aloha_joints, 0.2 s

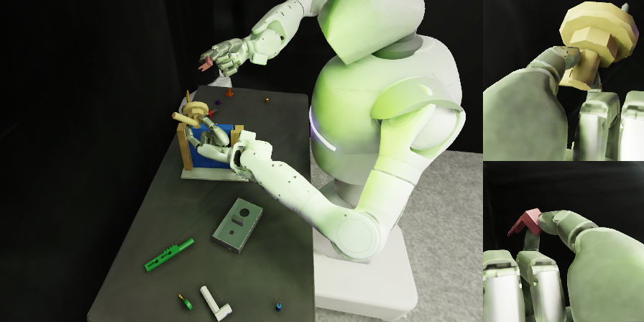R joints 123 -55 -27 119 36 -32 15, 498 -47 450, 35 92 16, -73 16 67, 7, tips -45 -84 193, -44 -98 193, -29 -73 101, -9 -76 96, 11 -84 87. L joints 35 -39 45 104 1 -23 11, 533 68 316, 47 -67 57, 70 -10 -70, 17, tips -42 84 193, -44 112 194, -23 80 98, -2 81 92, 15 86 84. Camera 364 727 826, 4 -70 -72, -100 -5 0
[0.619, -0.688, 0.784, 1.808, 0.022, -0.398, 0.189, 0.18, -0.042, 0.084, 0.193, -0.044, 0.112, 0.194, -0.023, 0.080, 0.098, -0.002, 0.081, 0.092, 0.015, 0.086, 0.084, 2.151, -0.960, -0.479, 2.080, 0.621, -0.555, 0.262, 0.07, -0.045, -0.084, 0.193, -0.044, -0.098, 0.193, -0.029, -0.073, 0.101, -0.009, -0.076, 0.096, 0.011, -0.084, 0.087]

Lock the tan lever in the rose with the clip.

[0.619, -0.688, 0.784, 1.808, 0.022, -0.398, 0.189, 0.00, -0.042, 0.083, 0.193, -0.044, 0.112, 0.194, -0.023, 0.080, 0.098, -0.002, 0.081, 0.092, 0.015, 0.086, 0.084, 2.132, -0.938, -0.479, 2.088, 0.623, -0.570, 0.290, 0.00, -0.045, -0.083, 0.193, -0.044, -0.098, 0.193, -0.029, -0.073, 0.101, -0.009, -0.077, 0.096, 0.011, -0.084, 0.087]
